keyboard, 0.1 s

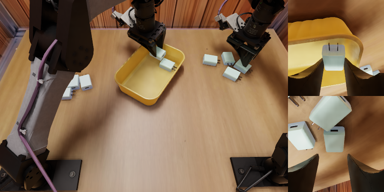R 369 451 424, 1 100 0, 72 -1 69, 50. L 46 441 456, 9 99 12, 58 -15 80, 35. Camera 504, 1 86 51, 100 -1 0

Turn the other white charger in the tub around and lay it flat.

R> x1 L> r1 w1 x13
